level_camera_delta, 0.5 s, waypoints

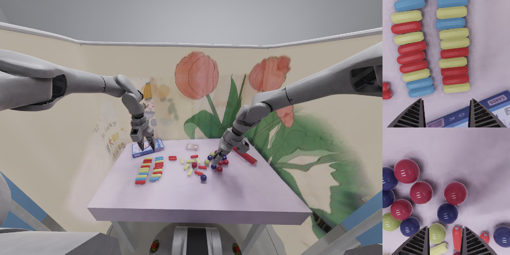R 142 507 519, -31 93 18, -30 8 -95, 43. L -264 475 583, 0 99 15, -100 0 1, 60. Base. Camera 579, 0 48 88, 100 -1 0

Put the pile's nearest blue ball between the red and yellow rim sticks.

R501545502501500500500 L500500500500500500501 B500500500
